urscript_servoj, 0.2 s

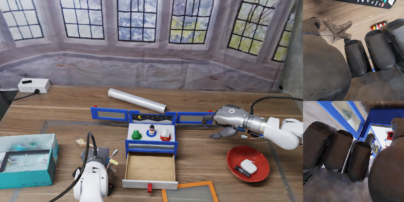R joints -3 -64 -69 -71 -34 44 -13, 606 -216 152, 23 34 -91, -80 -47 -37, 33, tips -50 -139 237, -46 -183 236, -17 -140 136, 2 -141 135, 18 -144 125. L joints 49 42 46 -129 81 62 -59, 472 170 76, 2 2 -100, 87 49 2, 51, tips -65 135 229, -65 199 229, -28 144 137, -6 148 132, 11 151 128. Camera -40 31 918, 72 -2 -69, 0 -100 3
servoj([-0.0600, -1.1209, -1.2025, -1.2416, -0.5870, 0.7702, -0.2297]) # right
rq_move(164) # right
set_thumb([-0.050, -0.139, 0.237]) # right
set_index([-0.046, -0.183, 0.236]) # right
set_middle([-0.017, -0.140, 0.136]) # right
set_ring([0.002, -0.141, 0.135]) # right
set_little([0.018, -0.144, 0.125]) # right
servoj([0.8514, 0.7315, 0.8077, -2.2482, 1.4125, 1.0833, -1.0224]) # left
rq_move(120) # left
set_thumb([-0.065, 0.135, 0.229]) # left
set_index([-0.065, 0.199, 0.229]) # left
set_middle([-0.028, 0.144, 0.137]) # left
set_ring([-0.006, 0.148, 0.132]) # left
set_little([0.011, 0.151, 0.128]) # left

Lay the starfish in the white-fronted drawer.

rq_move(156) # right
set_thumb([-0.049, -0.139, 0.236]) # right
set_index([-0.045, -0.182, 0.236]) # right
servoj([0.7710, 0.6153, 0.8901, -2.1691, 1.5287, 1.0976, -1.1110]) # left
rq_move(139) # left
set_little([0.011, 0.152, 0.128]) # left
